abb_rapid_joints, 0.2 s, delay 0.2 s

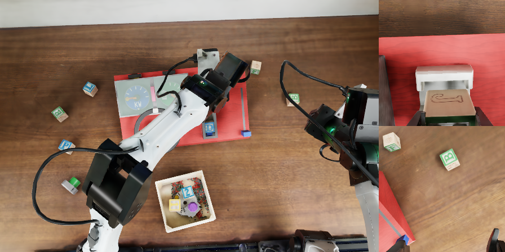R joints -6 62 62 -53 0 28, 288 -285 230, 60 -7 -80, -44 -87 -25, 50. L joints -41 119 101 -41 -24 -36, 440 -34 137, 60 2 -80, 6 -100 2, 30. Camera 34 36 895, 36 -2 -93, -4 -100 1
T_ROB_R: MoveAbsJ [-6.5,61.9,61.9,-53.5,0.4,27.5], vmax, fine, tool0;
T_ROB_R: g_MoveTo 49.7;
T_ROB_L: MoveAbsJ [-40.8,119.5,101.1,-41.5,-24.3,-35.8], vmax, fine, tool0;
T_ROB_L: g_MoveTo 29.6;

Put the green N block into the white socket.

T_ROB_R: g_MoveTo 49.6;
T_ROB_L: MoveAbsJ [-40.3,119.5,101.4,-41.9,-23.4,-35.5], vmax, fine, tool0;
T_ROB_L: g_MoveTo 0.0;
